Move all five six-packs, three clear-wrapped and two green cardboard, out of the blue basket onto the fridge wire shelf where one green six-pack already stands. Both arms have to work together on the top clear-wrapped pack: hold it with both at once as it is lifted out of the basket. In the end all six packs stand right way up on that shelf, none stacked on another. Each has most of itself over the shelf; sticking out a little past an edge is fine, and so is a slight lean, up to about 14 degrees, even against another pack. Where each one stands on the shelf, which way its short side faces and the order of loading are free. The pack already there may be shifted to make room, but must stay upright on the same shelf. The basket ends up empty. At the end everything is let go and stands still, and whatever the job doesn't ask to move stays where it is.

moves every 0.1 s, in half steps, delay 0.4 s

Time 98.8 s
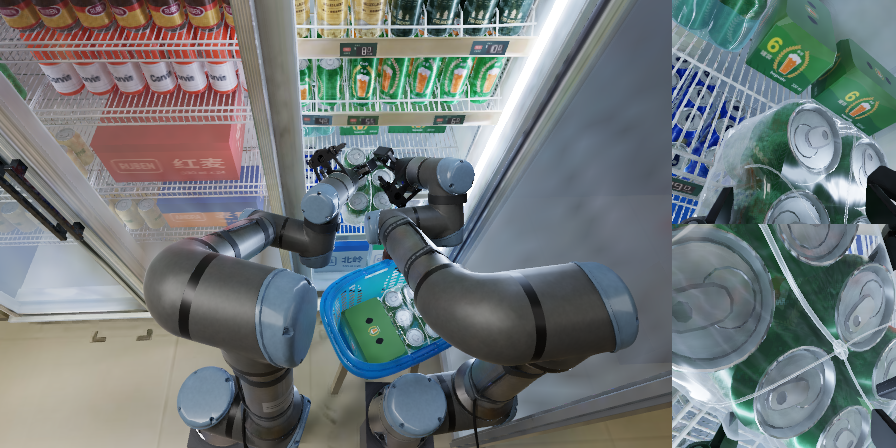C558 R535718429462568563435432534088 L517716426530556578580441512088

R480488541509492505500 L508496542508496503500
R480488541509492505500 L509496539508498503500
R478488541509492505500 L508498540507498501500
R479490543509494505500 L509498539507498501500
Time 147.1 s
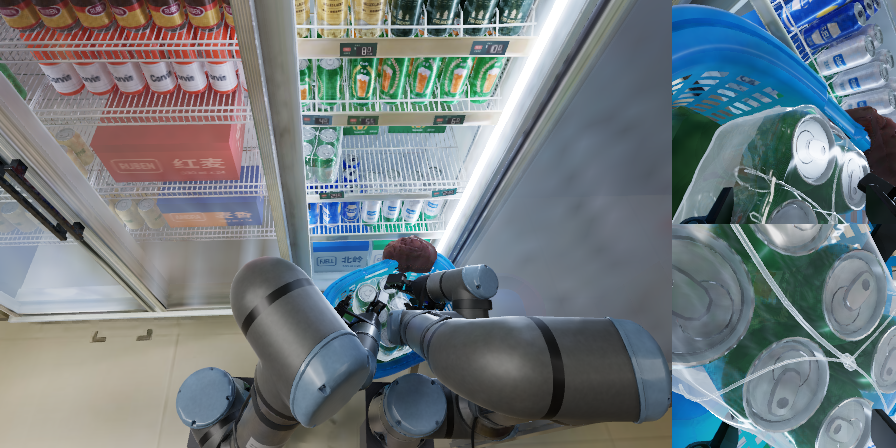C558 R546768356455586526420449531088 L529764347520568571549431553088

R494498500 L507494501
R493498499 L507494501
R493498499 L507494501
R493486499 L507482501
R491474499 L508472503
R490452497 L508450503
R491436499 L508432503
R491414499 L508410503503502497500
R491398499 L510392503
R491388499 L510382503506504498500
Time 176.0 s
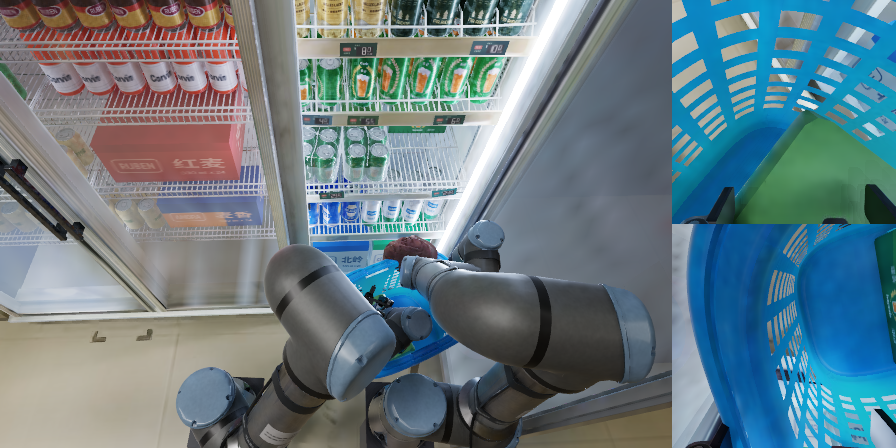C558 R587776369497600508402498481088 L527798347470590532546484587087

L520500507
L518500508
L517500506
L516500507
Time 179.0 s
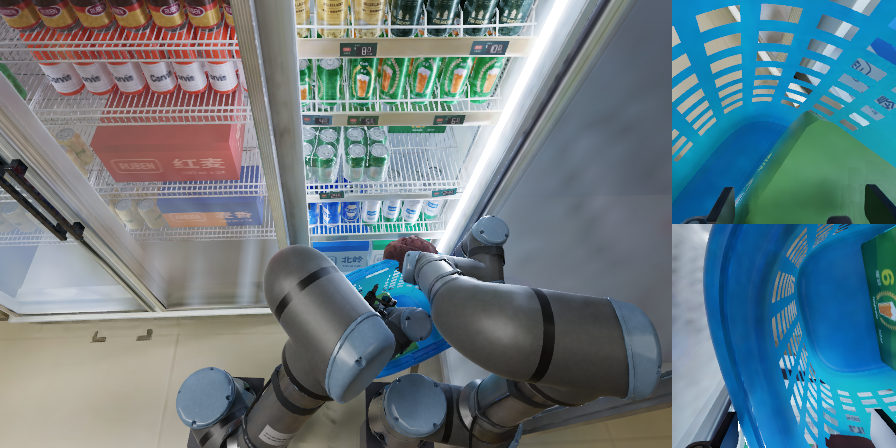C558 R587771369495600507402497483088 L529797348475590535550481584087

R361554448478536548500 L509494494513534484500
R375582453477534546500 L509494494515536483500
R398602457480530541500 L508494493516534485500
R416612463480526536500 L508494493516534485500
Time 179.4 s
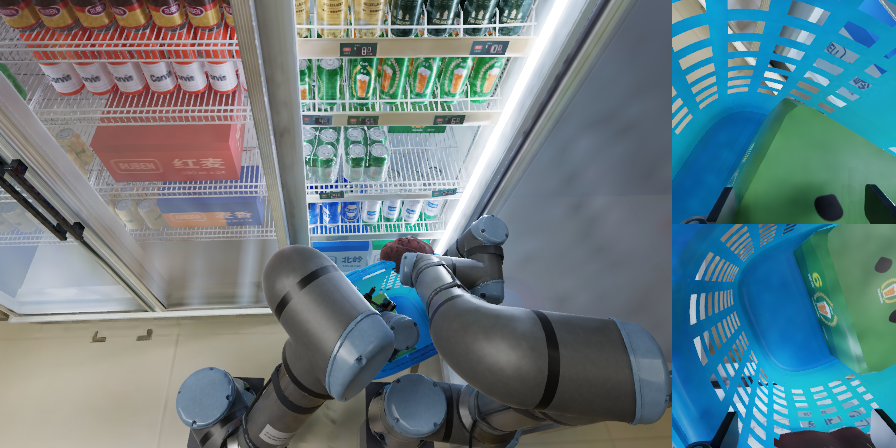C558 R574768366481598505402482493088 L530796347486590541557474578087

R435602468483520528500 L506494493514528488500
R450592473486516523500 L506496493511524491500
R467564481489510515500 L504498494509516494500
R480542487493506509500 L503500497505510496500
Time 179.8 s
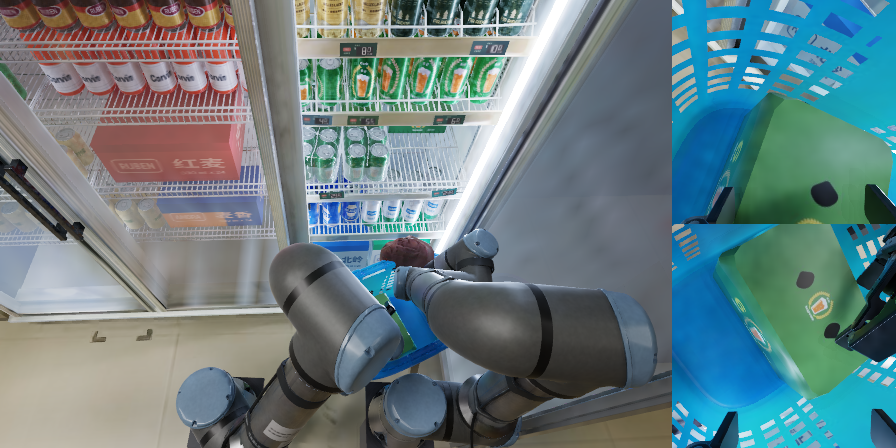C558 R556777360461592500409461511088 L531795347500588548566464566087

R488524492496504506500 L501500497504506499500
R495512493
R499506496
R499504496
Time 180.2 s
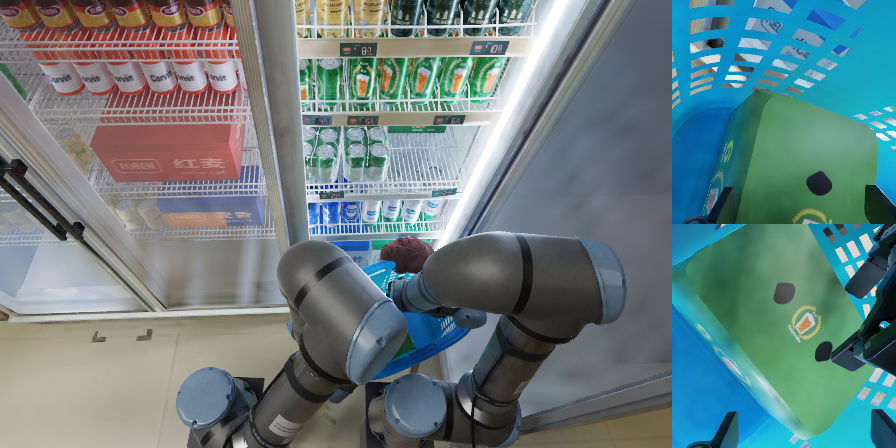C558 R550788357452587498414453520088 L532794346509585552571458556087

hold
hold
hold
hold
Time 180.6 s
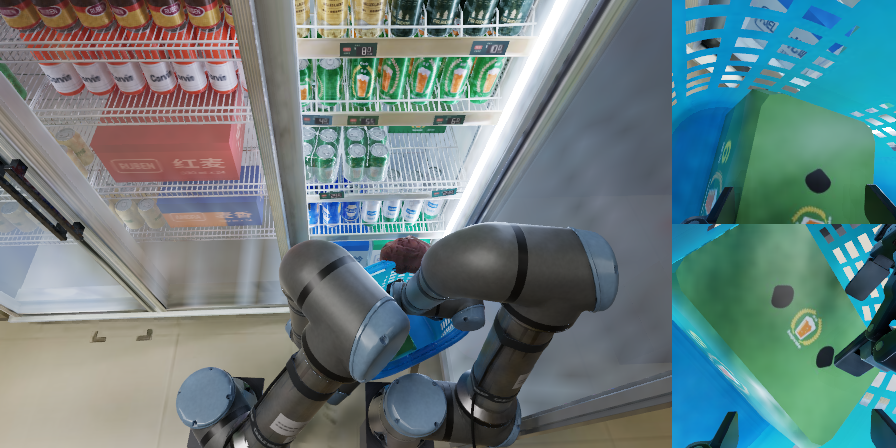C558 R549790356450587497415452522088 L532794346511584552572457555087

hold
hold
R493504499 L493498499
R483508496500498500500 L486496497500498500500
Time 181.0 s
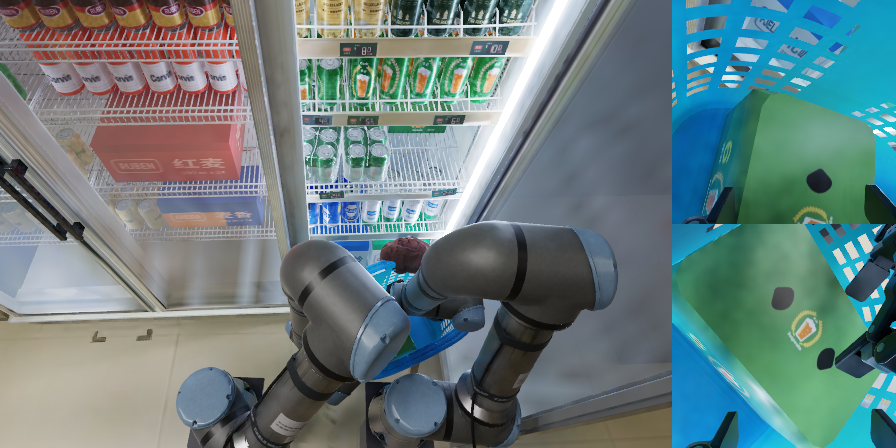C558 R549790356450586497415451522088 L532794346511584553572457554087

R480520493 L486502497
R480530493 L488506496
R484540493 L493514499
R490548496 L496524500
R492552497 L498532501
R495554498 L499538503
R497552497 L501540504
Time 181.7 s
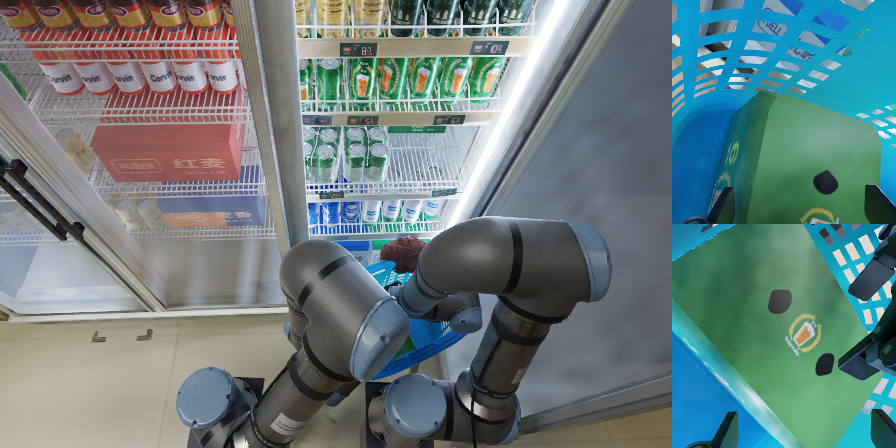C558 R547792355450586497415452522088 L531794345510584553572457555087

R497548499 L504542505
R497534497 L509530505
R495522498 L512516508
R496512500 L511508506
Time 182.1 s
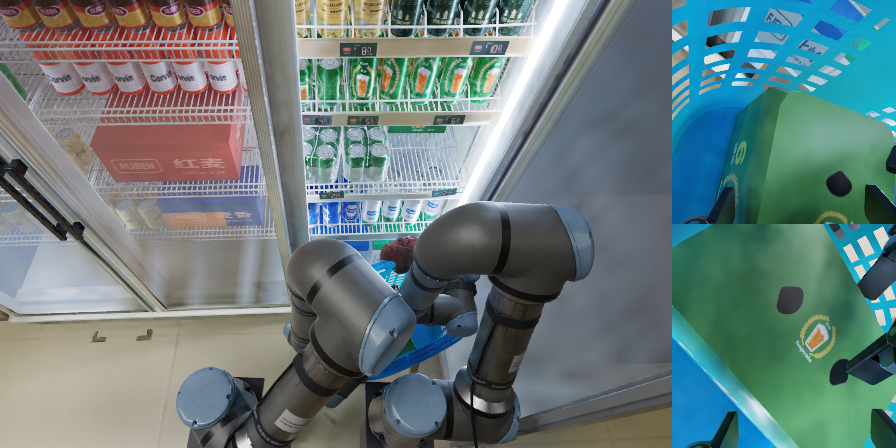C558 R546797355450586497415452521088 L530797345510585552572457555087

R496506501 L509502505
L505500502
L505500502
L503500501
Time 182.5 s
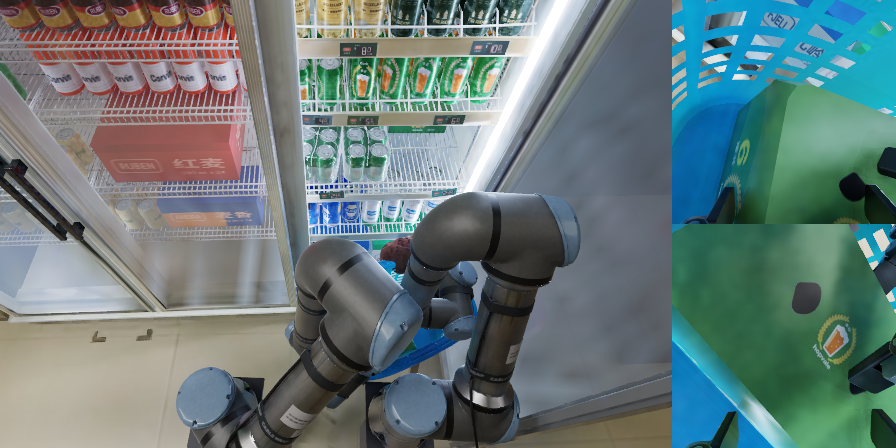C558 R545803354450586497415452521088 L531802345510585553572457555087

L503498501
L503498501
L503498501
R500500500 L503498503
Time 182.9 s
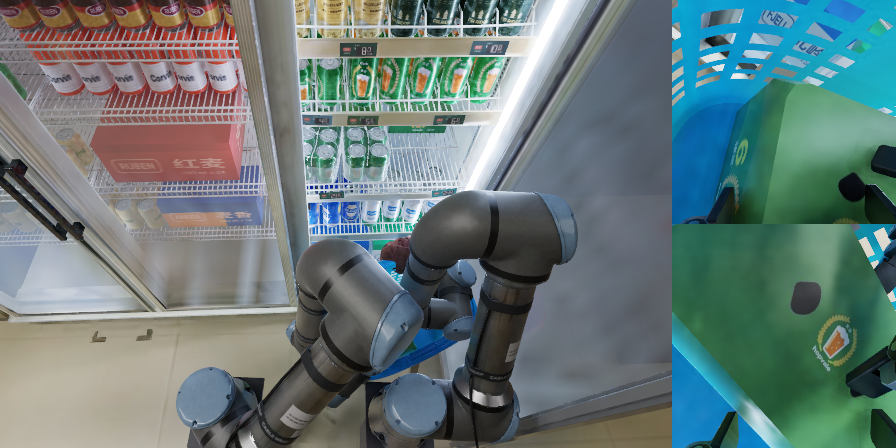C558 R545803354450586497415451521088 L531802346510585552572458555087

R497498499 L505498502
L505498502
L505498502
L505498502
L505498502
L505498502
L505498502
L505498502
L505498502
L505496502
R497498497 L506494504
R496498495 L508494503
R493498494 L510492504
R493498494 L511492506
R493498494 L511490506
R493488494 L514482507
R493480494 L514472507
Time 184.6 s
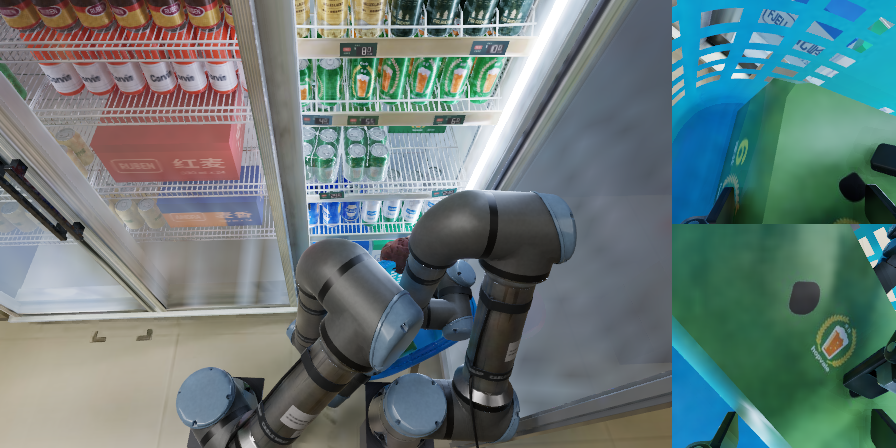C558 R545803354450587497415452521088 L531802346509585552572458555087

R493468494 L514460507502500495500
R493460494 L514450507503500492500
R493466494 L514456507503500492500
R495474493 L511466506503500492500
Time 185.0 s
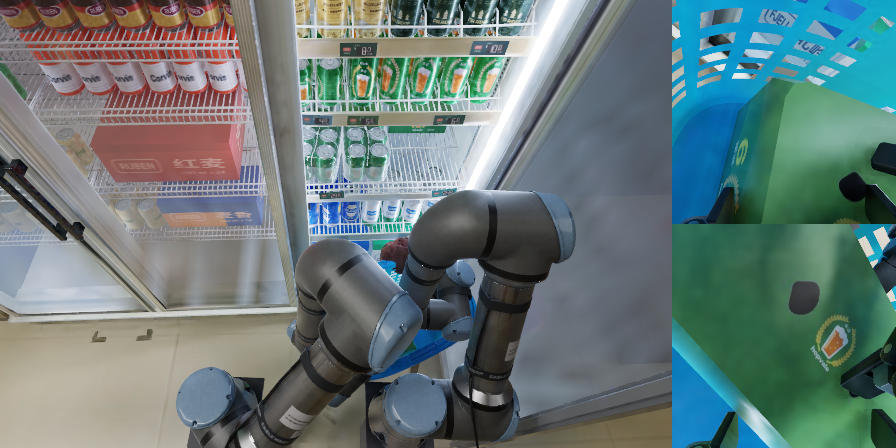C558 R544803354450587497415452521088 L531802345508585552572459556087

R495484493 L511474506502500495500
R495492493 L511482506
R495496493 L511486506
R495498493 L512488508
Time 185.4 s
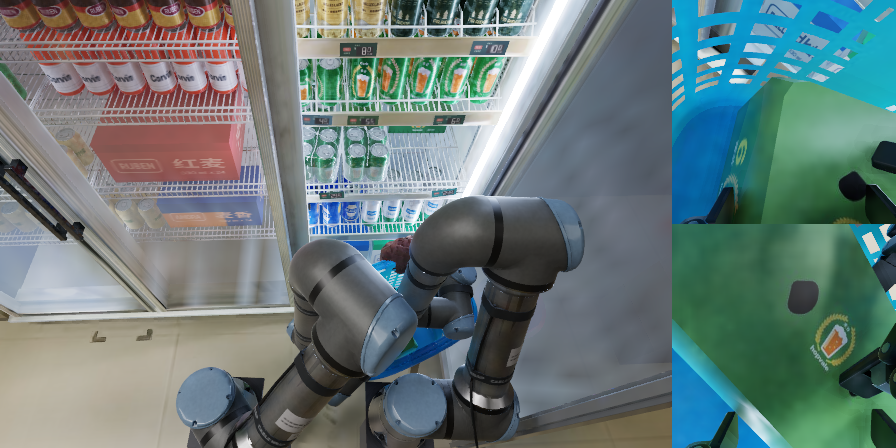C558 R544799354451587498415452521088 L531799345509585552572459556088

R495498493 L512488508
R495498493 L512488508
R495498493 L512488508
R495498493 L512488508
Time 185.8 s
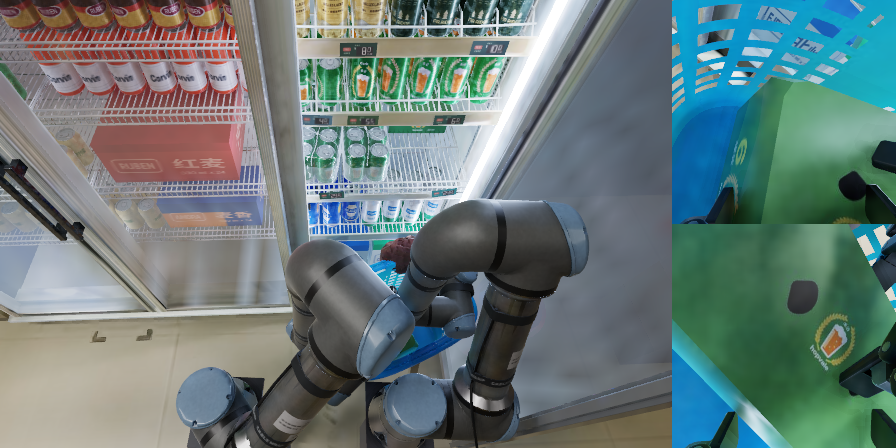C558 R544798354451587497415452521088 L531797345509585552572458556088

R495498493 L512488508502500495500
R495498493 L512488508502500495500
R495486493 L512478508505500491500
R493474494 L512466508506502489500
R493454494 L512444508508502488500
R493436494 L512426508506502489500
R493414494 L512402508506502489500
R493398492501498502500 L511386506507502491500
R493382492503500501500 L511368506510502492500
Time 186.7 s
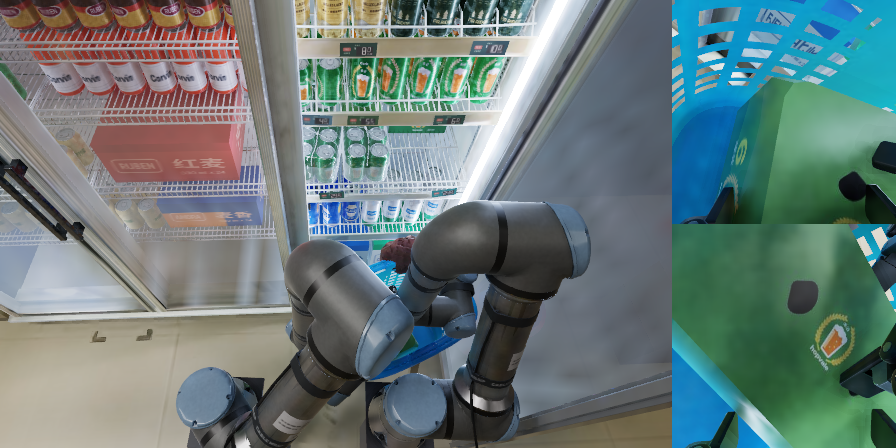C558 R544797354451587497415452521088 L531796345510585552572458556088

R493372494506500500500 L510356504511502491500
R493368494508500499500 L510350504516502491500
R495366493510500498500 L510348503519504493500
R495366493510500498500 L510350503519504493500
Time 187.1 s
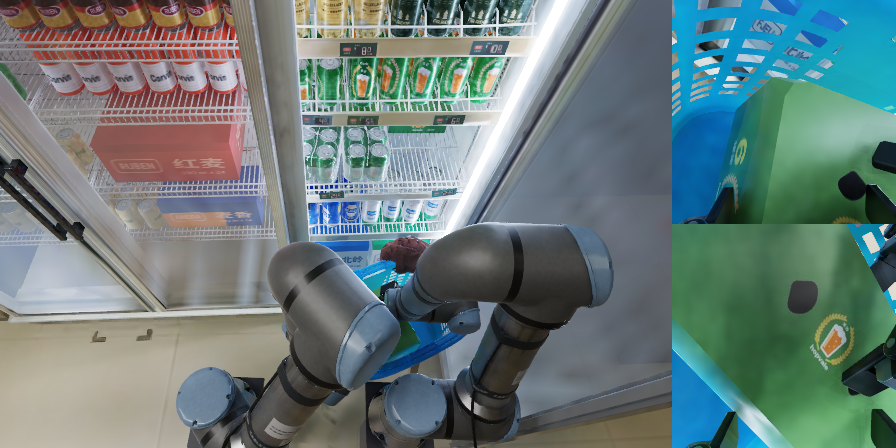C558 R544787354451587498415452521088 L531787345512584554571455554088

R495368493510500498500 L509350501519504493500
R495370493512502497500 L509352501519504493500
R493370494512502497500 L508352499520504492500
R495374498512502497500 L509356501520504492500
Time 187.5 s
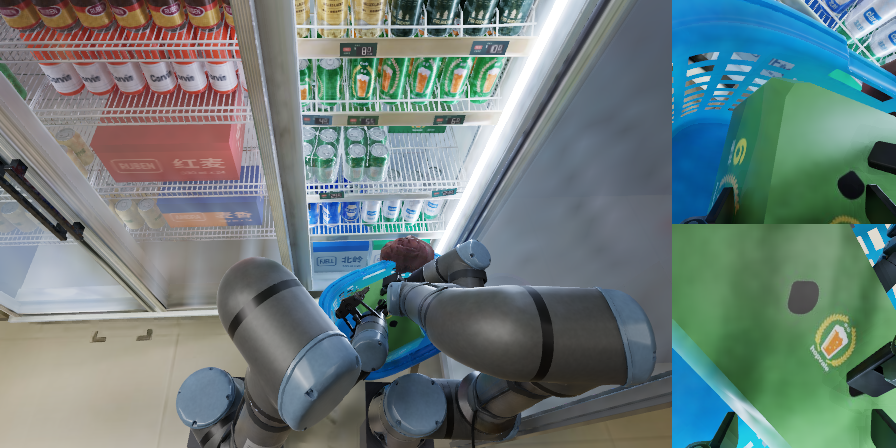C558 R544772354452587501414452519088 L531771345514581557570451551088

R496378500512502497500 L510360503520506492500
R500392506510502498500 L513376512519506493500
R503404512510504498500 L516390519517508493500
R508424520508504499500 L522408528515508494500
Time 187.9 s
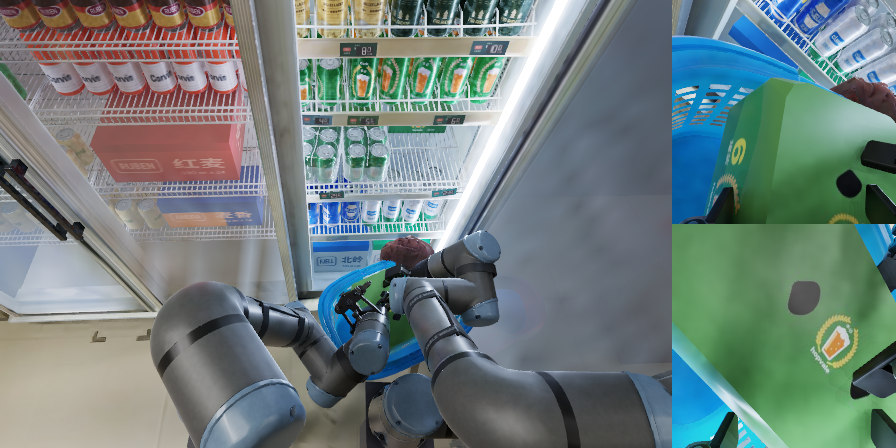C558 R544756354453588506414453517088 L531755345516576563570447547088

R513438527508506499500 L525412535515510494500
R515452531508506499500 L528424543514510492500
R515464533506508500500 L529440544512510493500
R511472528506506500500 L528450543510510494500
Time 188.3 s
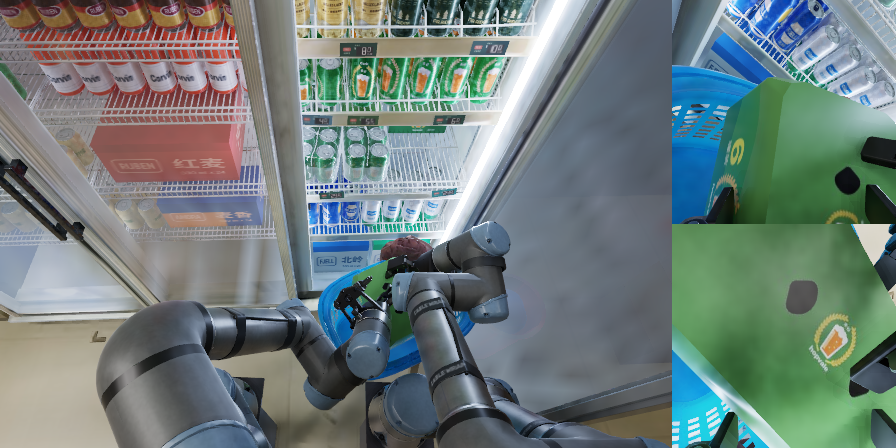C558 R544745354454588509413453516088 L531744345518572567570443543088

R516478530506506500500 L534446553510510494500
R516482530506506498500 L532454554511510496500
R513484527504506499500 L526468543507508497500
R514484529504506499500 L524476542506508498500
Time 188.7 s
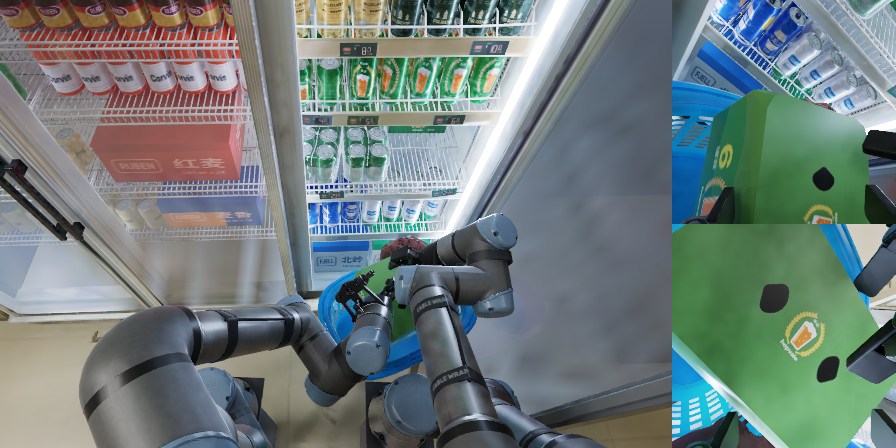C558 R546737358455588514413453517088 L533737348521569569571441538087

R515484531504506499500 L524480542506508498500
R513486527504506499500 L521484537506506498500
R514486529504506499500 L522484539506506498500
R515486531506506498500 L523486540506506500500
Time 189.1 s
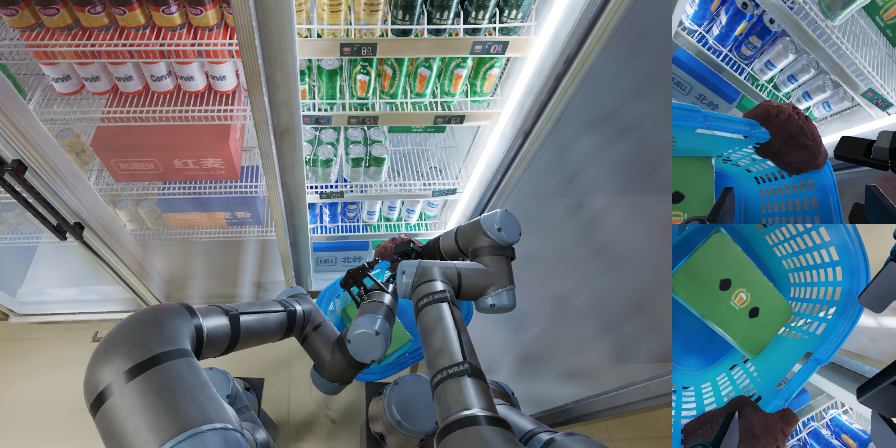C558 R548735362456588517414453518088 L537731354525566571571438533087

R513488527504506499500 L521488537504506500500
R514488529504506499500 L522488539506508500500
R516488530504508499500 L523486540506508498500
R513488527504506499500 L521488537506506498500
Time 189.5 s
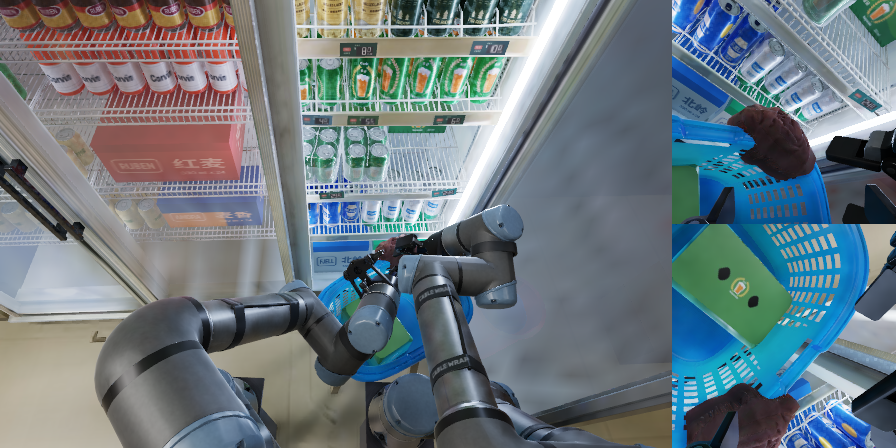C558 R549733365456588519414453519088 L540730358528564571572437529087

R515488531506506498500 L522488539506506498500
R515486533506506498500 L523486540506508498500
R513488527504506499500 L521488537504506499500
R514486529504506499500 L522488539504508499500
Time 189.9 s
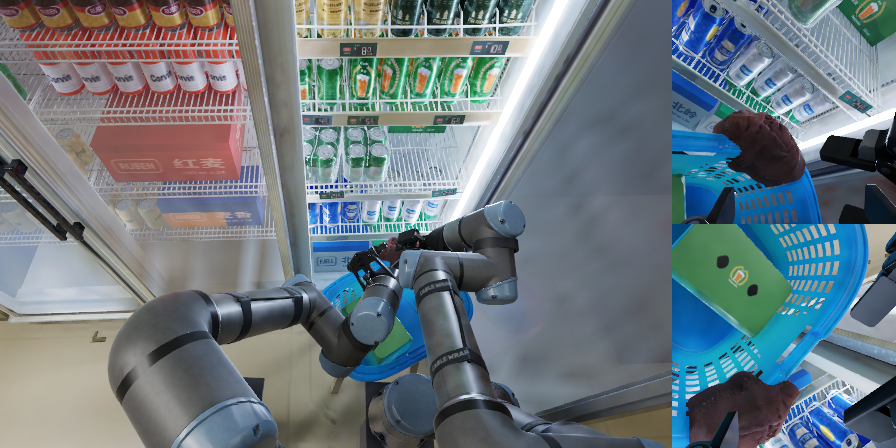C558 R550732368457588521414453521088 L542728362530563572572436526087

R515486531504508499500 L523488540504508499500
R513488527504506499500 L519488537504506499500
R515488531504508499500 L520488539506506500500
R515486533506508498500 L524486542506508500500
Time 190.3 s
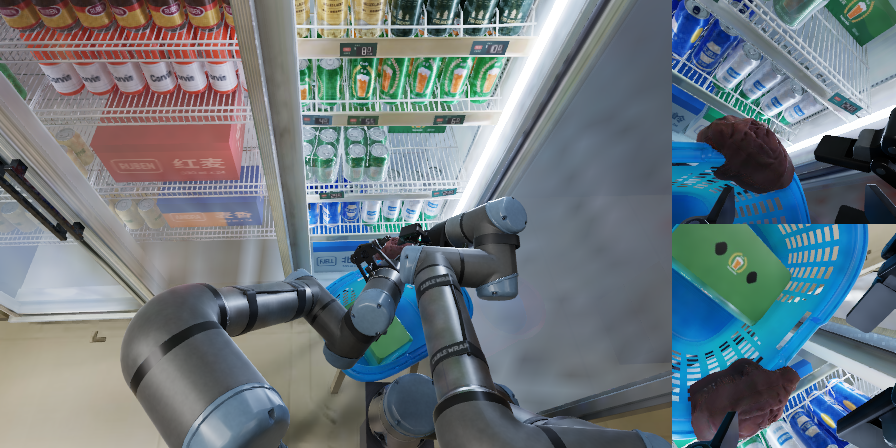C558 R552731372458588524414453522088 L545727367532561572573435523087

R512490525504506499500 L518488534504506500500
R509492518 L514492524
R504494509 L509494518
R501496504 L507496512
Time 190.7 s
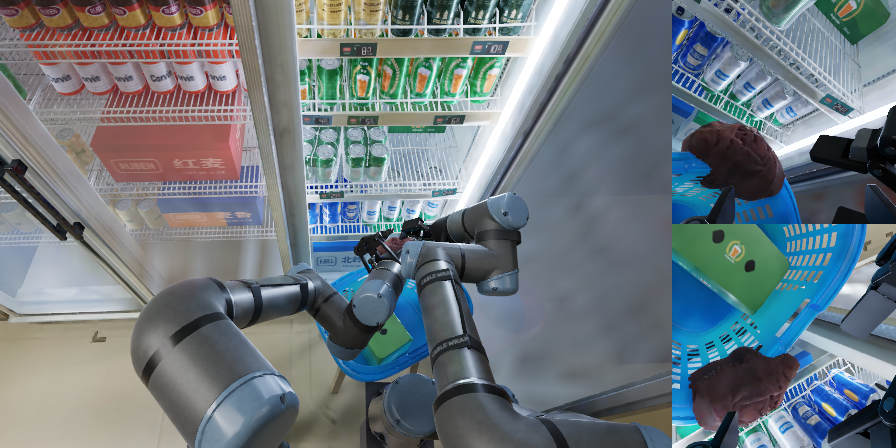C558 R553729375459588526415453523088 L547726370534561572573435520087

L506496509
L502496506
L502496506
L501496504
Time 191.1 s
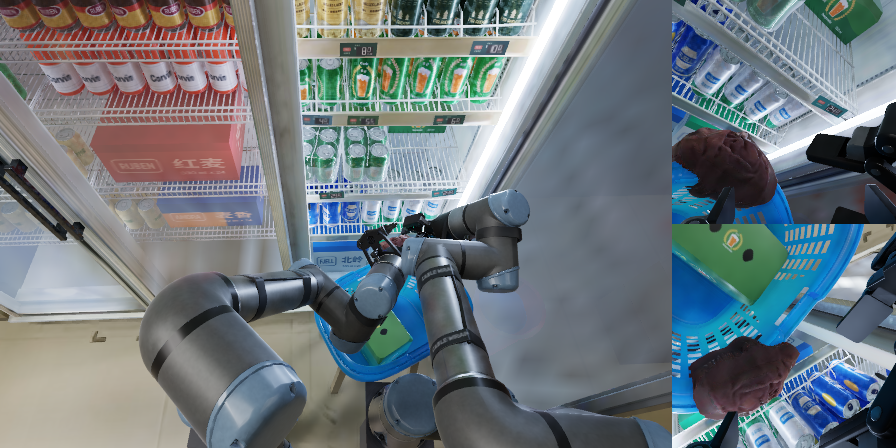C558 R554728377460587528415453525088 L549725374536560572574435517087

L501498504
L501498504
L501498504
L501496502
L501496502
L499496503
L499496503
L499496503
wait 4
R508502503 L493498499
R517502510 L488498496
R528502515 L473498487
R535502518 L463500478
R518520501497494499500 L456522462496496500500
R498538484494488500500 L453544448490492502500
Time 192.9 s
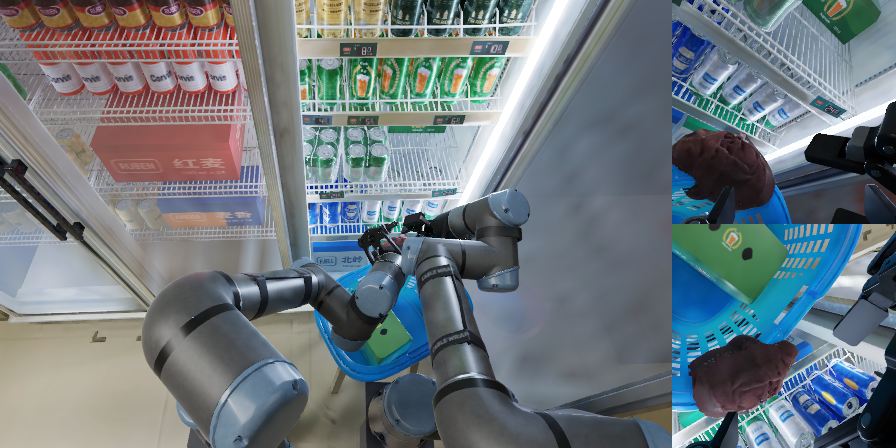C558 R554728378461587529415453525088 L549725375536559572574435517087

R475566460491480499500 L448572430484488504500
R456588440487474501500 L442594415478484505500
R444606426483470500500 L439612402475482508500
R437616420483468500500 L434622395471480509500
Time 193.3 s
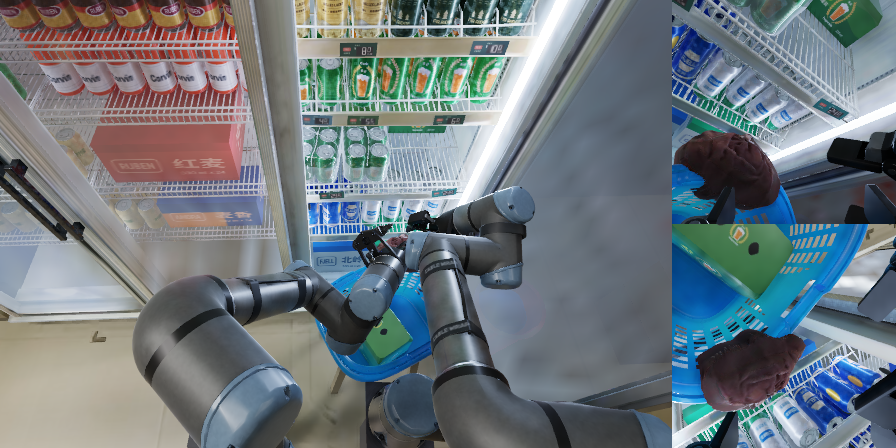C558 R558728379461588528415454524088 L546725373536559572573434518087

R434622417482466503500 L432630391471478509500
R431626416482466503500 L432636390470478510500
R438636421483468505500 L439648402472480511500
R444646430485468506500 L445656412472480511500
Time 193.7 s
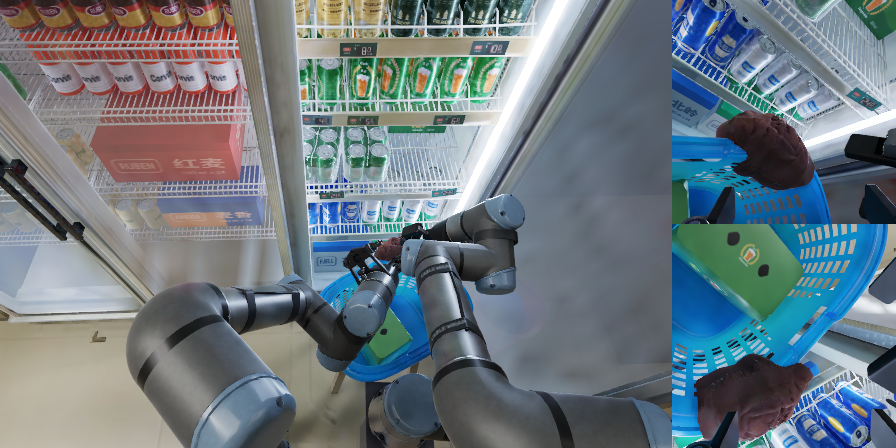C558 R554736375459589521413455519088 L540733365531564570573437525087

R459658446487472505500 L461666436476482510500
R469666461487476505500 L474672457478484509500
R481662473490480506500 L486666476482488509500
R488654481491482506500 L492658486484490509500
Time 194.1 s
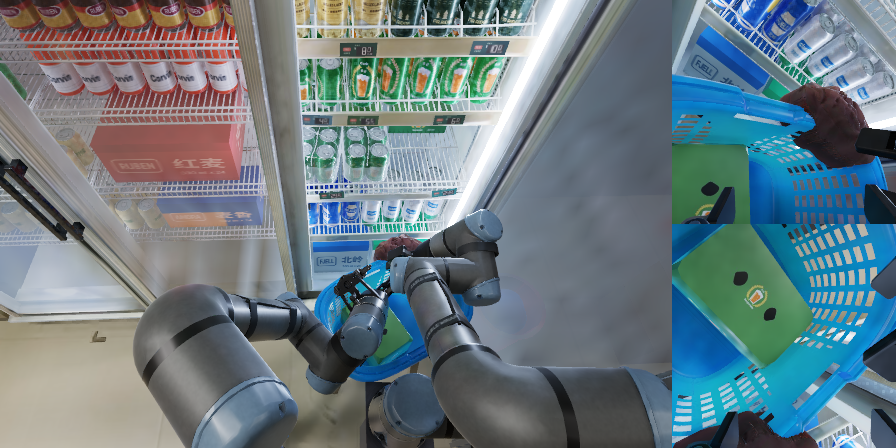C558 R546753364456589507411455510088 L532751352522574563572444541087

R492630486493486505500 L497634493488492507500
R494610490495488504500 L500612496491494504500
R497576493496492501500 L500578496493496503500
R498548494 L500550496
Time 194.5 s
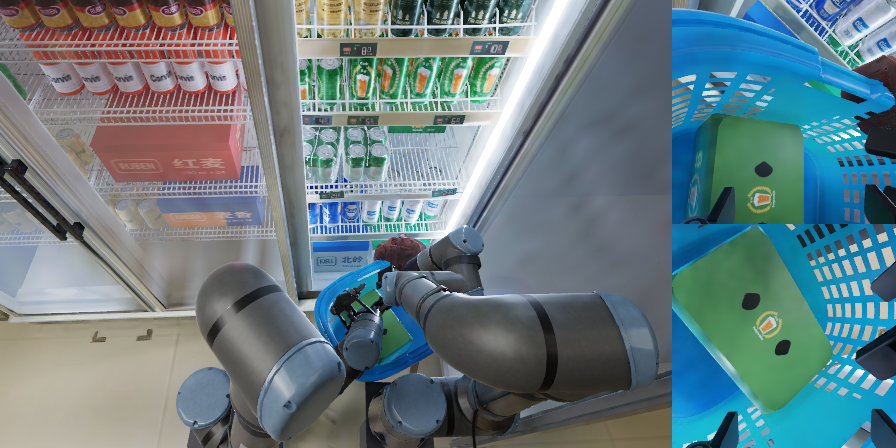C558 R541772359453588498412454503088 L529771346515580558571451550087

R499526496 L500528496
R499514498 L499516498
R499506498 L499508498
L499504498
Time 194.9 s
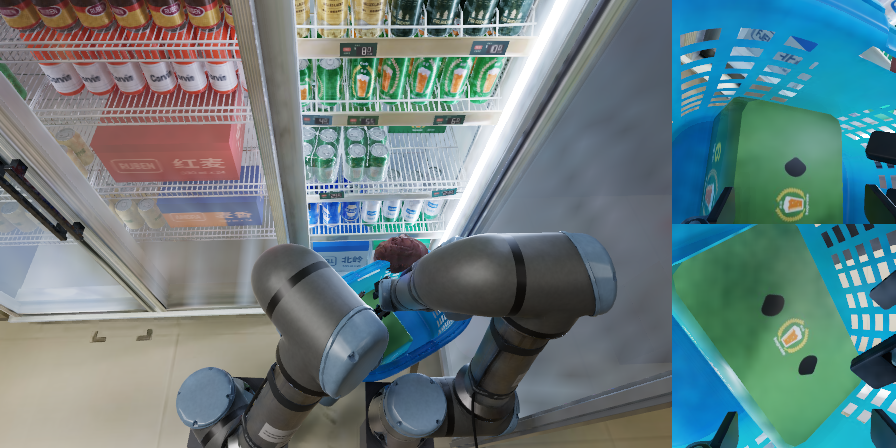C558 R541786358452588493412452499088 L528785346511583555571455554087

hold
hold
hold
hold
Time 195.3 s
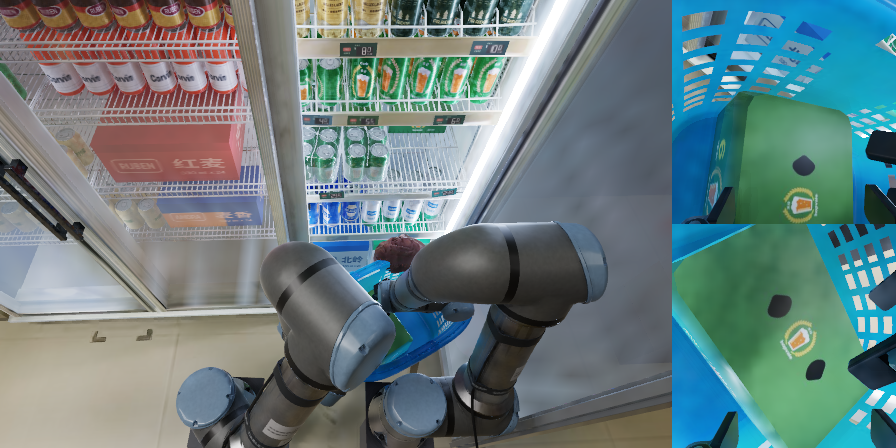C558 R540788358452588492412452499088 L529787345511584554571455555087

R500510500500504500500 L498510501502504499500
R500522500498508501500 L496522501502506499500
R498534501498508501500 L497536503502508499500
R498544501498508501500 L496546501501506502500
R498548501 L498550501
R498550501 L500552500
R497552499 L503552503
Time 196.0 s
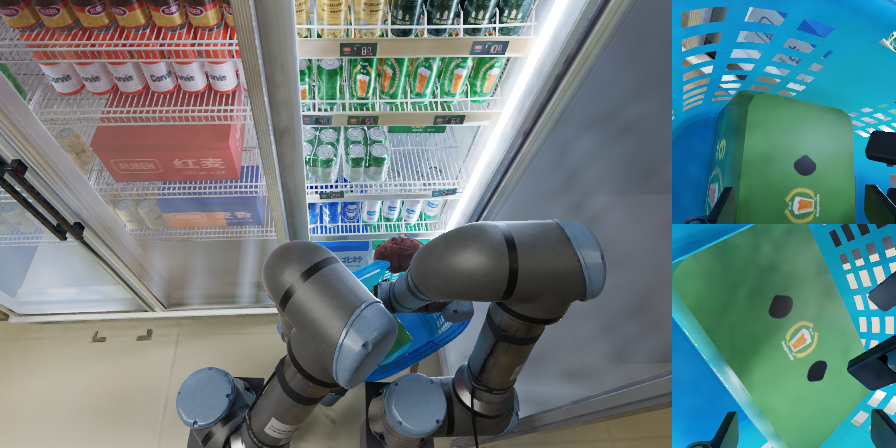C558 R540789358452588493412452499088 L529788345512584554571455554087

R497552499 L503552503
R497548497 L503548503
R497546497 L503546503
R494534496 L506532504
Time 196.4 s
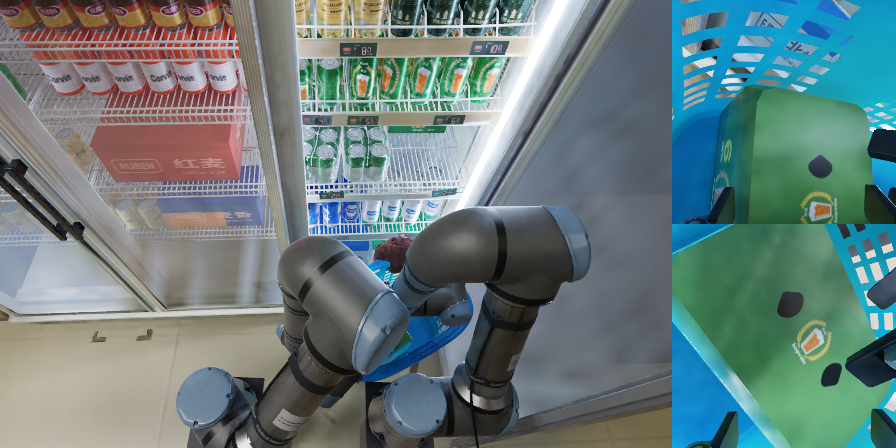C558 R540795358452588493412452502088 L528794345512584553572456553087

R491522493 L509518505
R491514495 L509508505
R492506497 L506504504
R495504498 L505502502
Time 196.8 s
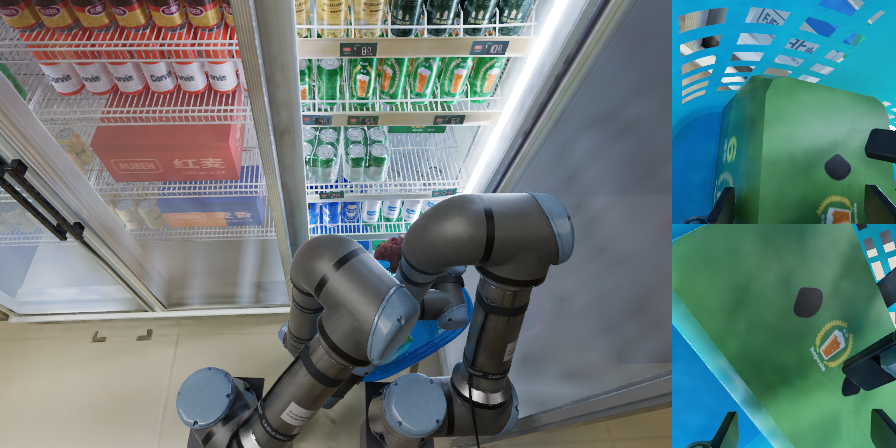C558 R540800357452588494412452502088 L528799346512584553573456553087

R497502497 L505502502
R497502497 L504500500
R497502497 L504500500
R497502497 L504500500
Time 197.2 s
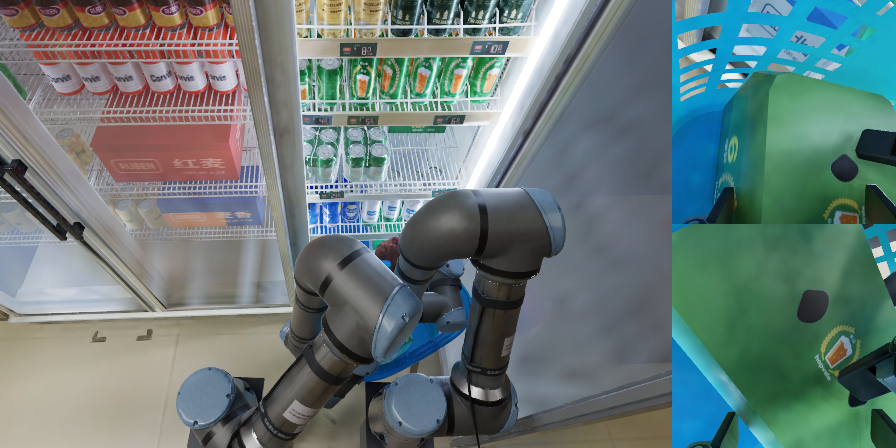C558 R539802357452588494412452502088 L529801346512584553573456553087

R497502497 L504500500
R497500497 L505498502
R497500497 L505498502
R494500496 L505498502
R494500496 L508496503
R493498494 L508496503
R493498494 L509494505
R498498494 L511494506501504497500
R500498496499502503500 L516494507
R505500496 L518494508501506497500
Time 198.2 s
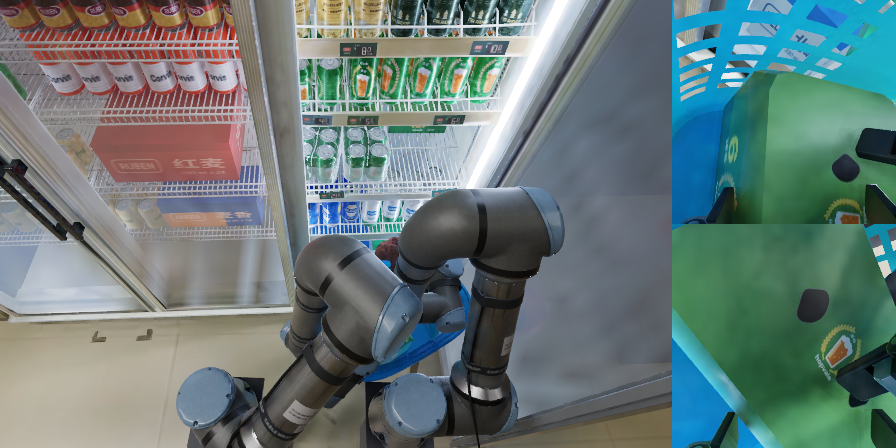C558 R539803357452588494412452502088 L529802346512584553573456553087

R507500497499506503500 L519494510501506497500
R507500497499506503500 L519494510503506497500
R506498498499506503500 L519494510503506497500
R506498498499506503500 L516494508503506497500
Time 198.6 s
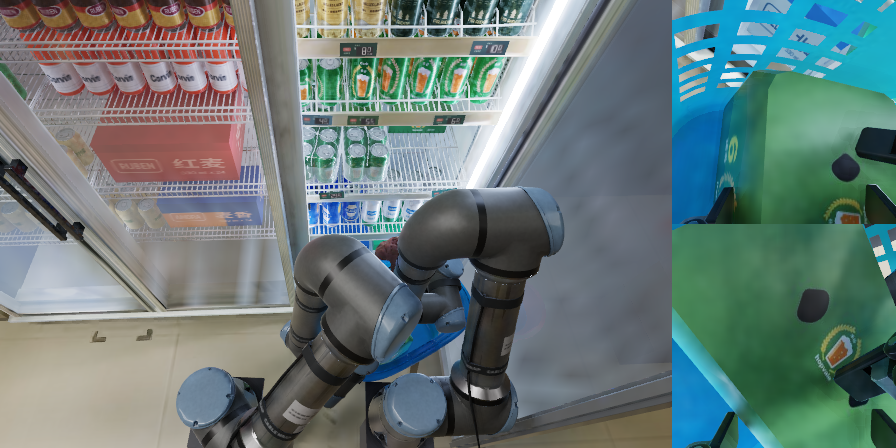C558 R539803357453588494412453502088 L529802346512584553573457552088

R503500497 L516494508503506497500
R503500497 L516494508
R503500497499504503500 L516494508
R503500497 L516494508
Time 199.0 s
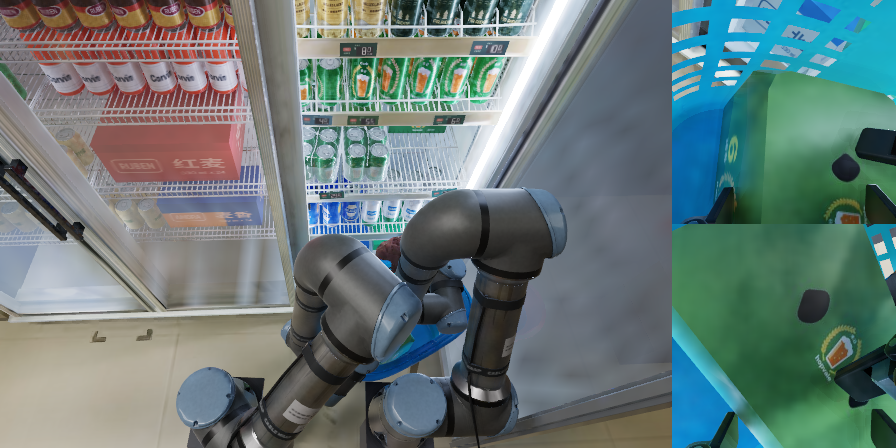C558 R541803357452588495412453503088 L530802347513584552574457551088

R503500497498504501500 L516494508501504497500
R503500497496506501500 L516494508
R503500497496506501500 L516494508501506497500
R503500497496506501500 L516494507501506497500
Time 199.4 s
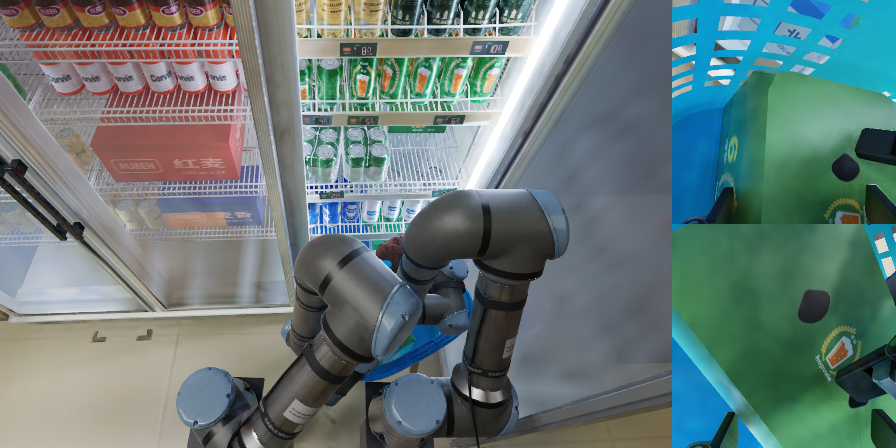C558 R542803357452588496412453505088 L531802347514584552575457549088

R503500497 L517494506501506497500
R504500499 L516494507503504497500
L516494507
L514494507
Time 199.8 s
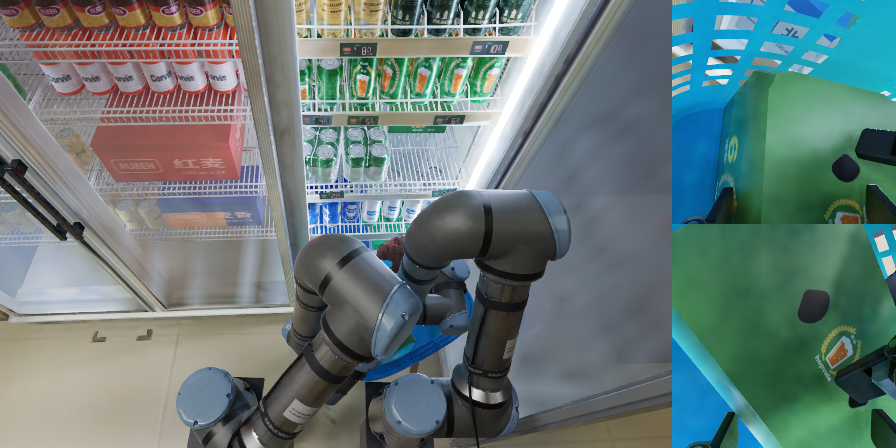C558 R543803357452588497412453507088 L532802347514584552576457548088

L511494506
R499500496 L511494506
R497500497 L510494504
R497500497 L510494504
